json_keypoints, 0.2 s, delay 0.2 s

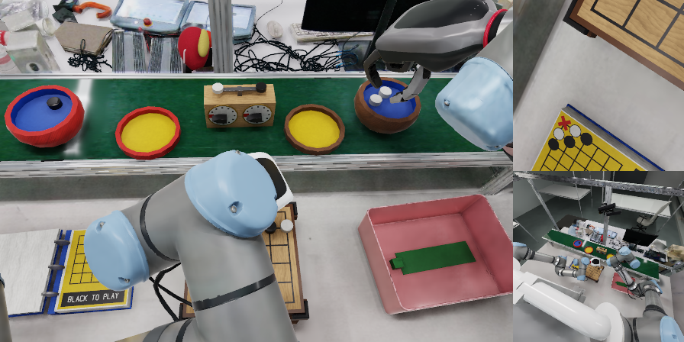R 626 -317 190, -11 23 -97, 91 41 0, 31, tips -35 107 201, -34 154 202, -24 122 123, -45 121 109, -64 116 91. L 468 -65 11, -15 -5 -99, 69 -72 -7, 27, tips 40 108 195, 36 150 197, 26 121 120, 47 120 105, 66 113 87. Camera 194 -24 623, 52 -8 -85, -7 -100 5
{"right": {"points": [638.6, -344.3, 306.4, 602.4, -327.1, 190.4, 649.0, -306.2, 190.2], "thumb": [-35.4, 107.0, 200.9], "index": [-33.5, 153.6, 202.3], "middle": [-24.3, 121.7, 123.2], "ring": [-45.5, 121.2, 108.8], "little": [-64.0, 115.6, 91.0]}, "left": {"points": [486.1, -59.7, 129.1, 483.9, -82.2, 8.9, 451.4, -48.4, 12.3], "thumb": [40.1, 108.0, 195.4], "index": [36.4, 150.2, 196.9], "middle": [26.2, 121.1, 119.6], "ring": [47.3, 119.7, 104.9], "little": [65.7, 113.2, 87.3]}}

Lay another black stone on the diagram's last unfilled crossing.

{"right": {"points": [638.6, -344.5, 306.5, 598.6, -329.1, 190.5, 652.9, -304.7, 190.3], "thumb": [-35.5, 107.8, 200.4], "index": [-33.5, 153.5, 202.2], "middle": [-24.2, 121.8, 123.1]}, "left": {"points": [449.8, -142.4, 86.5, 435.4, -152.3, -32.6, 425.8, -134.8, -31.3], "thumb": [40.1, 107.9, 195.5], "index": [36.4, 150.3, 197.0], "ring": [47.3, 119.6, 105.0], "little": [65.7, 113.3, 87.2]}}
